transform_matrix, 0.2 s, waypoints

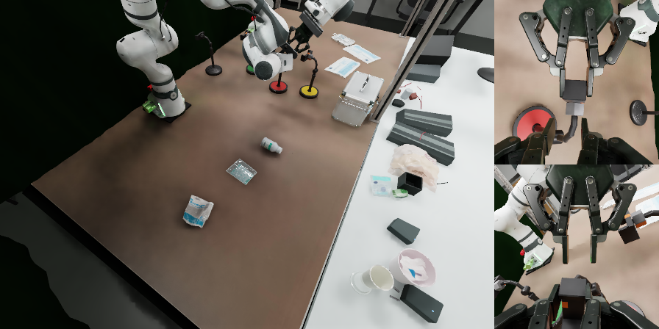R 424 -108 230, -20 92 -33, 87 1 -49, 31. L 440 -54 245, -49 -38 -78, -84 -2 54, 33. Camera 816 -1084 765, -29 49 -82, 85 52 1
right matrix: 0.452 0.870 -0.196 0.424 0.380 0.011 0.925 -0.108 0.807 -0.492 -0.326 0.230; gripper: 0.031
left matrix: 0.224 -0.843 -0.488 0.440 -0.923 -0.023 -0.384 -0.054 0.313 0.537 -0.783 0.245; gripper: 0.033

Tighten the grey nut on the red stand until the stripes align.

right matrix: 0.181 0.983 -0.040 0.410 0.411 -0.038 0.911 -0.115 0.893 -0.181 -0.411 0.230; gripper: 0.000
left matrix: 0.225 -0.844 -0.487 0.440 -0.923 -0.024 -0.384 -0.054 0.313 0.536 -0.784 0.245; gripper: 0.032
